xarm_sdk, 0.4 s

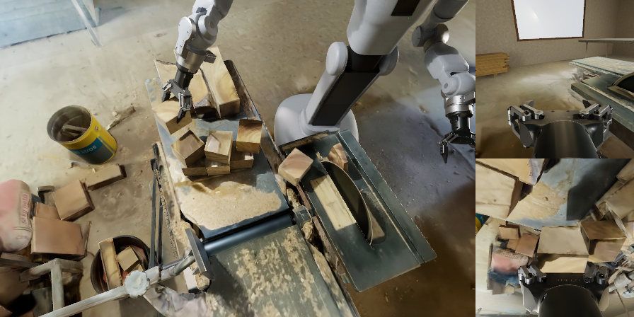R 384 -781 188, 39 -42 -82, 75 66 3, 83. L 539 227 113, 95 -12 -27, -13 -99 -3, 102. Camera 923 -545 918, -45 0 -89, 0 100 0
right.set_servo_cartesian([383.8, -780.8, 188.2, 178.2, 34.9, 130.2])
right.set_gripper_position(696)
left.set_servo_cartesian([538.5, 227.2, 113.4, -174.1, -74.1, -13.3])
left.set_gripper_position(850)

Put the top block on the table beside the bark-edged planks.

right.set_servo_cartesian([364.0, -773.7, 126.2, 179.6, 32.2, 134.8])
right.set_gripper_position(567)
